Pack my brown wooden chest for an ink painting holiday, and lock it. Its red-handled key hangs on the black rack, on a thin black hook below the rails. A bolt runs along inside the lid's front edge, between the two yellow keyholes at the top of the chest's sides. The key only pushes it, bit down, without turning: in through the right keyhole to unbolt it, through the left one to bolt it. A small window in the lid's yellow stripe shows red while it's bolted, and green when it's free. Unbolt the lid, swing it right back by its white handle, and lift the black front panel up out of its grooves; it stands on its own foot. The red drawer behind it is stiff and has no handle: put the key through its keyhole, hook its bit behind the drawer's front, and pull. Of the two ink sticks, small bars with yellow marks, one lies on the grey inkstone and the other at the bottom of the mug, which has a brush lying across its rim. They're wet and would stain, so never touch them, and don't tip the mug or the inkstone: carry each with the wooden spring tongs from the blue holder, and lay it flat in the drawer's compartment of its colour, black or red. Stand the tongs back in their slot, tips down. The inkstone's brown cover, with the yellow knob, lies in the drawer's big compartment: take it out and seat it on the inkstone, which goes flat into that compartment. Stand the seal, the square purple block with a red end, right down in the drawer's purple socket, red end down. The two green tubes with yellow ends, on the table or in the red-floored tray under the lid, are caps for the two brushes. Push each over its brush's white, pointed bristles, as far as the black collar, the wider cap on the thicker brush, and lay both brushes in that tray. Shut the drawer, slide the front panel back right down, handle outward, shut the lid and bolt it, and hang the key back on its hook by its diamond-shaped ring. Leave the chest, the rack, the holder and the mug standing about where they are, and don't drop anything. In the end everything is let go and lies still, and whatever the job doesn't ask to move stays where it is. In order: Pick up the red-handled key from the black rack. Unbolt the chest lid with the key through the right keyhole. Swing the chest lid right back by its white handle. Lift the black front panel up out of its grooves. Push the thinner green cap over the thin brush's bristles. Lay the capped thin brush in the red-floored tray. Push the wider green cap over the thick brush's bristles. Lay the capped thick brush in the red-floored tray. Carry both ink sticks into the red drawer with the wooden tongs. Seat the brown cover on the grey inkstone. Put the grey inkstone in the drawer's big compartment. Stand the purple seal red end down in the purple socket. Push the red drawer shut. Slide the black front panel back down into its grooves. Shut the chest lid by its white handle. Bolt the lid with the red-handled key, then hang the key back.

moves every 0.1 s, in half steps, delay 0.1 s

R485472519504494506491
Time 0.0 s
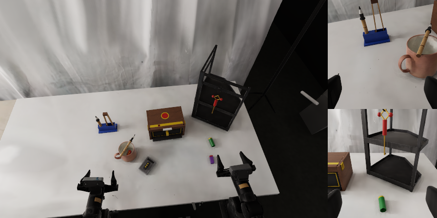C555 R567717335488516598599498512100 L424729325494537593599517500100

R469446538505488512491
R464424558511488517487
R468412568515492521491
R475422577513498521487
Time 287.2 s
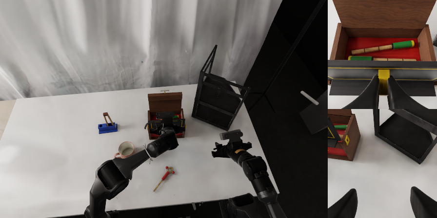C555 R560707346486570570598498521063 L499724380497572570600500504012

L500518500
L500520500
L500522498
L500518498
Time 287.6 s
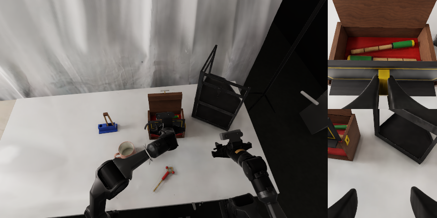C555 R560707346486570570598498521063 L499725380498571570600499504012

L500516500
L500514500
L500514500
L498514500
L498514500
L498512500
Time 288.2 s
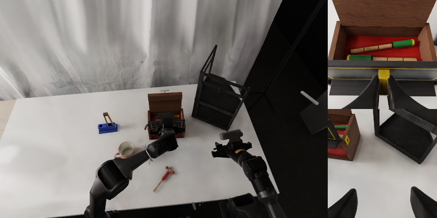C555 R560707346486570570598498521063 L499726380498571570600499504012

L498510500
L498508500
L498506498
L498504498
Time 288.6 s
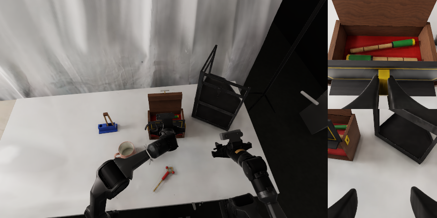C555 R560707346486570570598498521063 L499726380498572570600500504012

L498504498
L498504498
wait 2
L500518500
L500534500
L502546500
L502548500
L500548500
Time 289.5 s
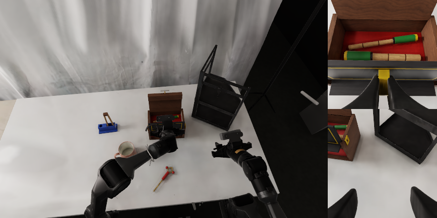C555 R560707346486570570598498521063 L499733380497572569600500503012

L502546500
L502546502
L502546502
L504542502
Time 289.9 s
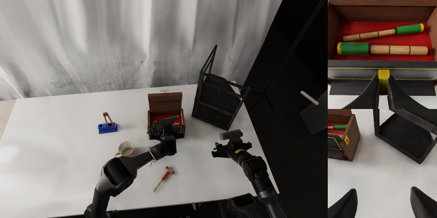C555 R560707346486570570598498521063 L499741380497572569600501503012

L504536502
L504528502
L504520502
L504516502
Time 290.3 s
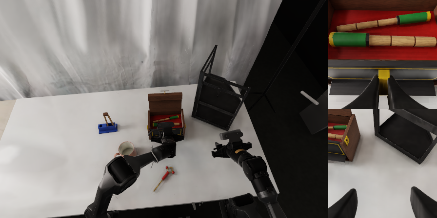C555 R560707346486570570598498521063 L499747380497572569600501503012

L504512502
L504508502
L504508502
L504508502
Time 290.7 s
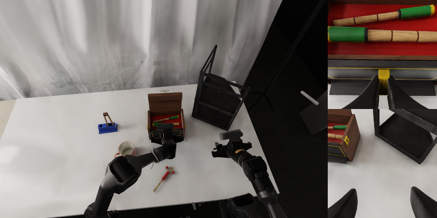C555 R560707346486570570598498521063 L499750380497572569600501503012

L504508502
L504504502
L504502502
hold
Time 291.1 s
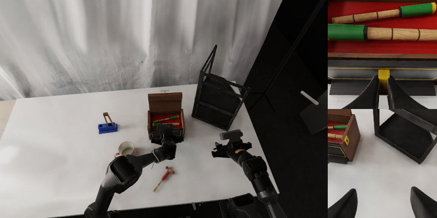C555 R560707346486570570598498521063 L499751380497572569600500503012

hold
hold
L502500502500500498525
L502500502500500498524
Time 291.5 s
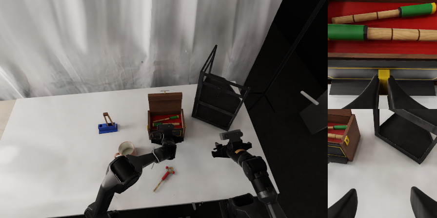C555 R560707346486570570598498521063 L499751380498572569600500503017

L502500502500498498518
L500496502
L500492502
L500492502
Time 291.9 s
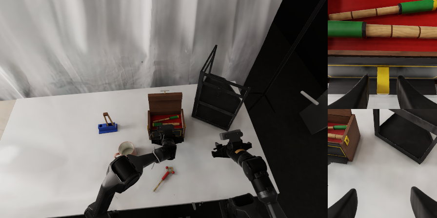C555 R560707346486570570598498521063 L500752380498572569600500503035

L500492502
R490482523 L499478488
R483466547498502498500 L500466474
R476450565 L498454462
R473454572498504498500 L483452459498500504500
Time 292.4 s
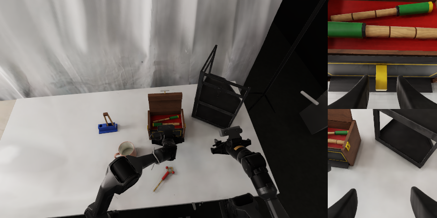C555 R558702351486569571598498520063 L501748377498572570600499504035

R469462572496504498500 L466452462493498508500
R469468570496506498500 L456452465491498509500
R465472570496506496500 L440454466487498511500
R463474570498506496500 L426458465485500511500
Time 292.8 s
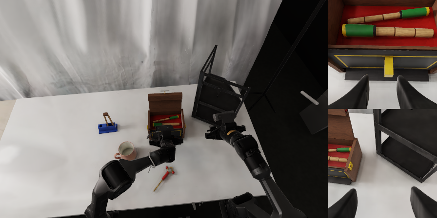C555 R553695363489569571598498518063 L496740371496574567600502504035

R461478570498506496500 L418460467481500513500
R473486548 L437474478487500509500
R469490548 L442476472485502509500
R462490556498504498500 L440476462482506507500
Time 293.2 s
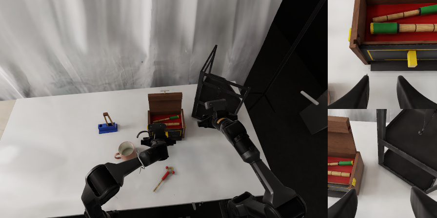C555 R547692373491569571599497516063 L486735367493578562600507502035

R454488565500506498500 L433472456480508507500
R448492567502506498500 L435474454478510505500
R444496565502506498500 L443480452476512504500
R444498565502506498500 L449486451476514502500
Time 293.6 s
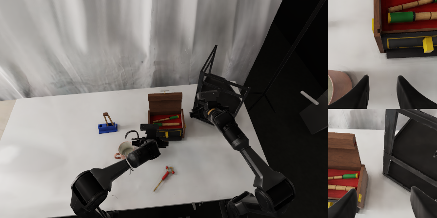C555 R539690384493568573599497513063 L476730361494584553599510497035

R440500562502506498500 L459490453478516501500
R436504560504506498500 L467492456478520499500
R436506556504506498500 L475494458480520497500
R434510554504506498500 L482494465482522493496
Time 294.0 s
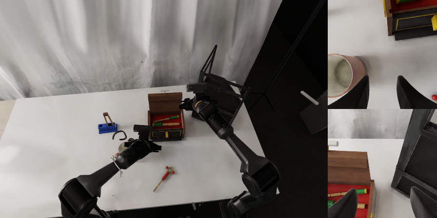C555 R529690394494566575599498510063 L470728354498590543599509486035

R433512552504506498500 L490494469485524491500
R433512548506508498500 L494494474485524491500
R429516544506508500500 L499492478489524489500
R427520541508506501500 L503490482491524487500
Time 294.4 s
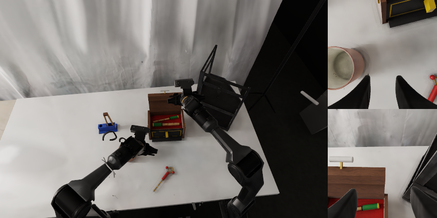C555 R517692403496564577600498507063 L469727350507593536597503474032

R431520538506506500500 L505490486493524486500
R452516525504504500500 L507492490495518488500
R461514518504504500500 L507492492499516488500
R465512514504504500500 L506490496501512490500
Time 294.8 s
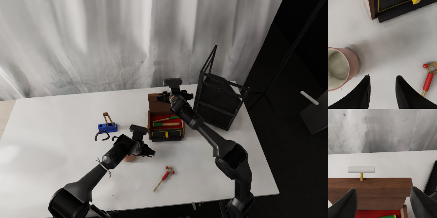C555 R507695408496561579600500506063 L470726348516594531593496464032

R465512514504504498500 L506488498503512490500
R469512510504504498500 L508488501503510490500
R474512506 L508488501503508490500
R480510505 L508490501503508490500
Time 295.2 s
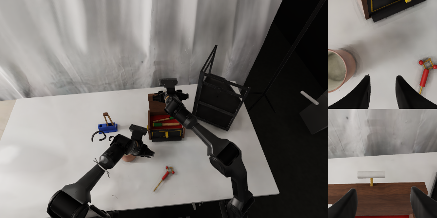C555 R502697410497559580600501504063 L470725348520594529591493459032

R482508505502502498500 L506490502505506492500
R484506505 L506490502505506492500
R484508505502504498500 L506490502505506492500
R484508505 L506490502505504492500
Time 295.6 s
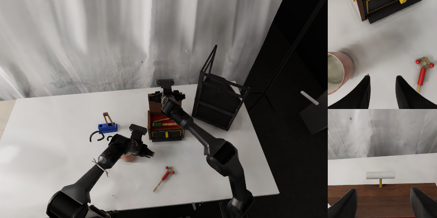C555 R499697411496558581600501504063 L470724348523593529590491456032

R490506501 L504492502502504494500
R494504500 L504492502502502494500
R496502498 L504494502
L504494502
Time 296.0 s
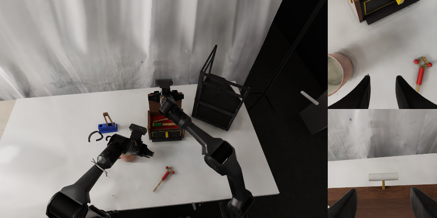C555 R498698412497558581600501503063 L471724348525592528589490455032

L502494502
hold
hold
hold
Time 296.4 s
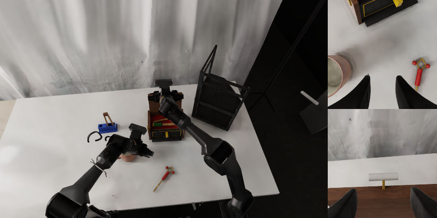C555 R498698411498558581600500502063 L471723348527592529589489455032

hold
hold
hold
R503512518
R502522534
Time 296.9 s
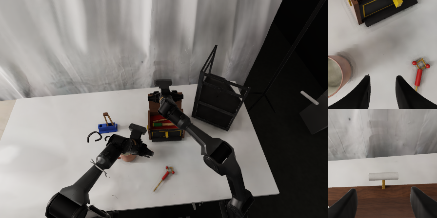C555 R498698412498558581600500502063 L471723348527592529589489455032

R501528540
R504520534
R504516528
R500510524
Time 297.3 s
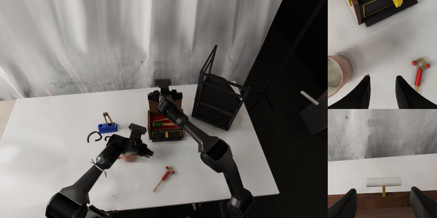C555 R498703417500558581600499501063 L471723348527592529589489455032

R498510524
R500510524
R501510522
R501510520
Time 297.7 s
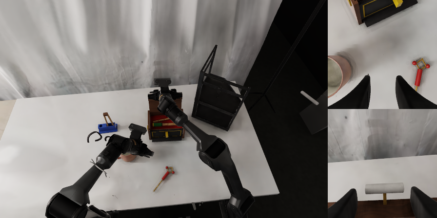C555 R498705420499558581600499501063 L471723348527592529589489455032

R501510520
R501508518
R501504514
R501500508
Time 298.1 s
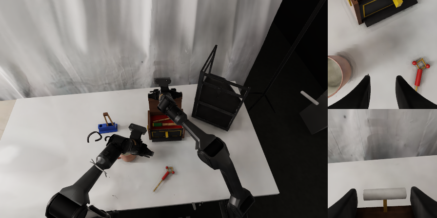C555 R498707422499559581600499501063 L471723348527592529589489455032

R502498506
R502498506
R502496506
R502498504
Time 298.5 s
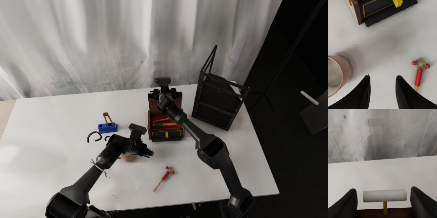C555 R498707422499558581600500502063 L471723348527592529589489455032

hold
hold
R500500500502500500477
R500500500500500500477
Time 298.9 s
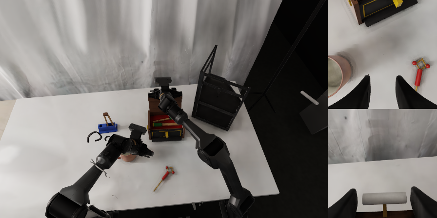C555 R498706423498558581600500502053 L471723348527592529589489455032

R500500498500500500488
R498498498500500500495
R500500498500500500495
R500500498500500500495
R498500498500500500505
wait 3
R498494474
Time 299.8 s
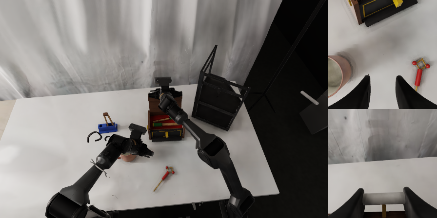C555 R498706423498558581600500502046 L471723348527592529589489455032

R495490450496500500500
R498494434
R503498430494500500500
R503504430494500500500
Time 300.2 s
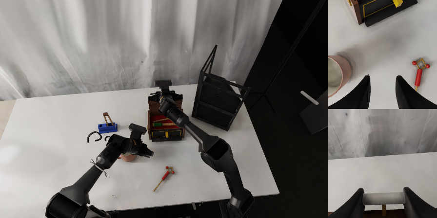C555 R498705414498560580600500502046 L471723348527592529589489455032

R502508432494500500500
R500514434494500500500
R500520436494500500500
R500524438494502500500
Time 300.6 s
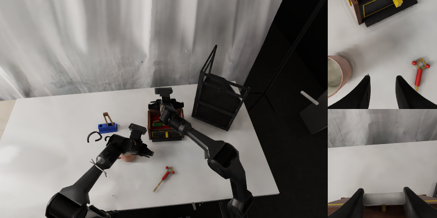C555 R499707402498563578600500502046 L471723348527592529589489455032

R500530440
R502534442496500500500
R501538446496500500500
R501542450494500500500
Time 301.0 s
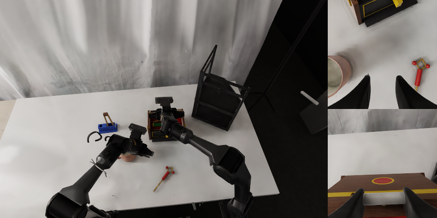C555 R499713391498566575600500502046 L471723348527592529589489455032

R499544454
R499548460496500500500
R500550464
R500552470496502500500
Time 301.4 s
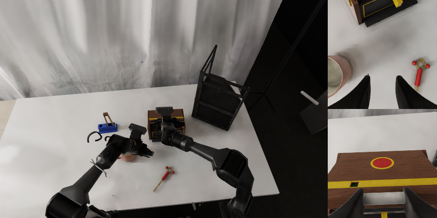C555 R499722384498568573600500502046 L471723348527592529589489455032

R500550476
R501536486
R499534490498500500500
R499532492
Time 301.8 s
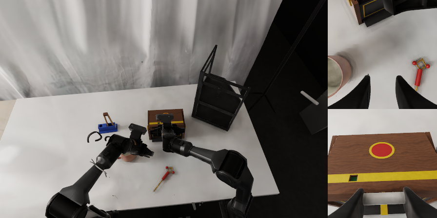C555 R499729380498569572600500502046 L471723348527592529589489455032

R501530492
R500528494498502498500
R500520496
R498518498
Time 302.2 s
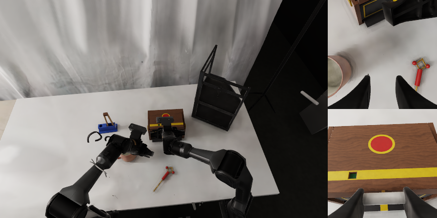C555 R499733379498570571600500503046 L471723348527592529589489455032

R496520498
R498522498
R498524498498502500500
R496520498
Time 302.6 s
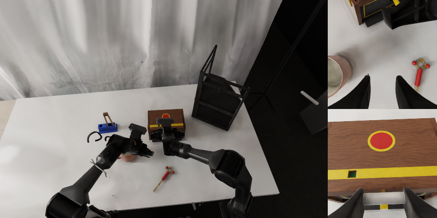C555 R499736379498570571600500503046 L471723348527592529589489455032

R498514498
R498510500
R498508500
R498506500
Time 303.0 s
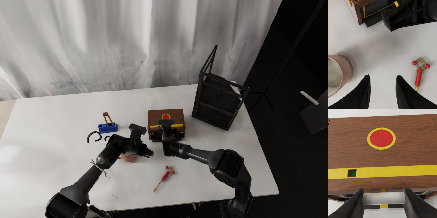C555 R499737379498571571600500503046 L471723348527592529589489455032

R498506500
R498506500
R498504500
hold
hold
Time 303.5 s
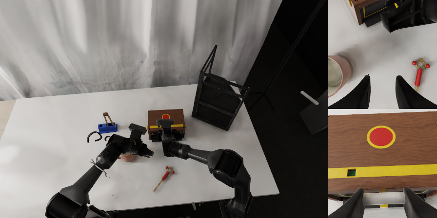C555 R499738378498571570600500502046 L471723348527592529589489455032

hold
R498498500500500500526
R498498500500500500526
R502498502500500498516
